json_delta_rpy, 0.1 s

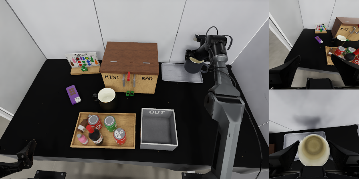R 603 -374 110, 50 -5 -86, -13 -99 -1, 88. L 109 319 198, 84 7 -53, 10 -99 2, 99. Camera 21 -49 638, 57 1 -82, 2 -100 0

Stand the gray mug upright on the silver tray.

{"right": {"grip": 0.79}}
